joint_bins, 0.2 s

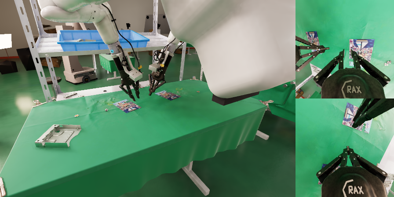R joints 106 -61 -84 80 -86 -63 15, 387 -25 43, 2 43 -90, 86 45 23, 0. L joints -111 60 87 -82 86 74 29, 368 79 46, -3 -32 -95, -20 93 -31, 26. Camera -345 385 381, 81 -43 -40, -47 -88 0

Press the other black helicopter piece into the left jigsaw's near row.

116 131 132 133 129 141 114 0 124 127 132 131 131 136 147 67
